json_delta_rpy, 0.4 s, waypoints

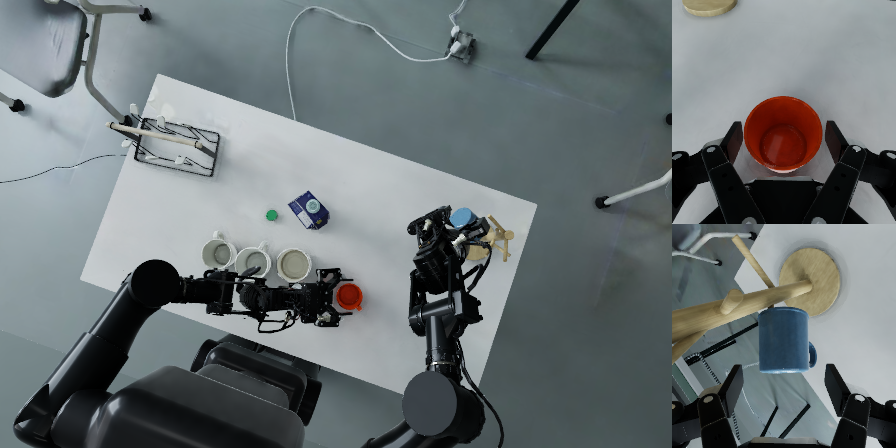R 540 -367 183, 45 -30 -84, -61 59 -54, 76. L 301 -181 47, 23 -78 -59, -96 -29 1, 82. Camera 397 -110 1208, 6 2 -100, 32 -95 0

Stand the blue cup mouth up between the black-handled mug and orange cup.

{"right": {"position": {"x": -0.4, "y": 0.5, "z": -0.6}, "rotation": {"roll": 0.2, "pitch": 0.0, "yaw": 0.0}}, "left": {"position": {"x": -12.6, "y": 43.7, "z": 56.8}, "rotation": {"roll": 0.0, "pitch": -0.1, "yaw": -0.1}, "grip": 0.95}}
